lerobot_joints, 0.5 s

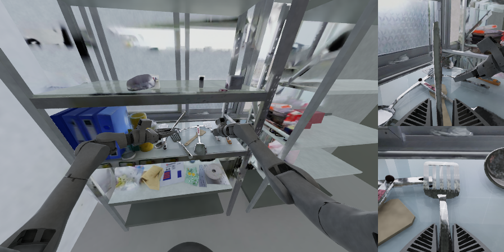R joints -13 -22 -21 -78 37 -51 -9, 838 -200 29, 81 14 -57, 17 -99 -1, 19. L joints 47 35 -8 -117 -29 40 -43, 630 131 167, 66 -71 -24, -73 -68 1, 26. Base. Camera 51 22 541, 87 -1 -50, 0 -100 1
{"right_j1.pos": -12.5, "right_j2.pos": -22.1, "right_j3.pos": -21.1, "right_j4.pos": -77.8, "right_j5.pos": 36.7, "right_j6.pos": -51.3, "right_j7.pos": -8.5, "right_grip.pos": 16, "left_j1.pos": 47.0, "left_j2.pos": 34.6, "left_j3.pos": -7.8, "left_j4.pos": -117.1, "left_j5.pos": -28.8, "left_j6.pos": 40.2, "left_j7.pos": -42.7, "left_grip.pos": 22, "forward.pos": 0.0, "left.pos": 0.0, "turn_left.pos": 0.0}

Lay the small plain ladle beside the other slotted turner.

{"right_j1.pos": -12.4, "right_j2.pos": -22.2, "right_j3.pos": -21.6, "right_j4.pos": -77.3, "right_j5.pos": 36.4, "right_j6.pos": -51.0, "right_j7.pos": -8.2, "right_grip.pos": 34, "left_j1.pos": 47.0, "left_j2.pos": 34.6, "left_j3.pos": -7.8, "left_j4.pos": -117.1, "left_j5.pos": -28.8, "left_j6.pos": 40.2, "left_j7.pos": -42.7, "left_grip.pos": 0, "forward.pos": 0.0, "left.pos": 0.0, "turn_left.pos": 0.0}
